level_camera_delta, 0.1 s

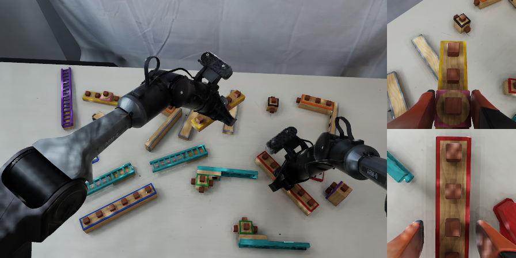R 234 713 335, -16 96 22, 81 0 59, 44. L 64 577 457, 49 75 44, 67 0 -75, 30. Camera 758, 0 83 55, 100 0 0

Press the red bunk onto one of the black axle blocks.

R498514502500499500502 L500500500500500500470
